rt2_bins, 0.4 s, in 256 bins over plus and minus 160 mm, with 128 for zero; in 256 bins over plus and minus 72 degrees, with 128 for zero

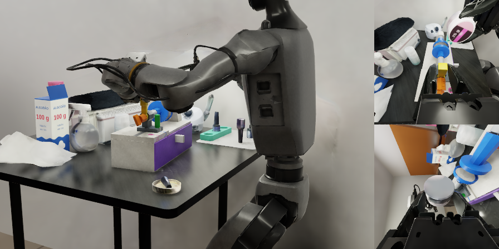R 275 9 204, 77 59 -24, -18 -17 -97, 51. L 307 92 174, 18 -88 -43, -98 -19 -2, 20. Camera -322 1008 340, 47 -86 -21, -88 -48 1

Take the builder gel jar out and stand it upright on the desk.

0 134 182 145 131 101 154 226 126 154 142 122 122 133 33
